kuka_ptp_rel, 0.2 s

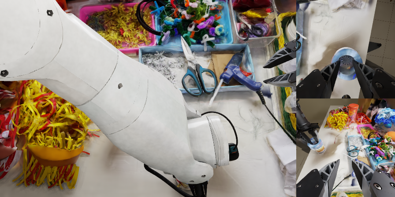R joints -44 -21 47 -83 27 6 85, 404 -273 212, 0 67 -74, 100 0 0, 32. L joints 155 99 -143 -113 -135 29 24, 214 -116 112, 3 -17 -98, -98 -18 0, 33. Camera 93 -20 812, 37 2 -93, 5 -100 0

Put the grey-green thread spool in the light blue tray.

L: PTP_REL {A1 -1.56, A2 -0.92, A3 -1.48, A4 -0.75, A5 -1.22, A6 1.42, A7 -0.07}
L: GRIP(32.4)
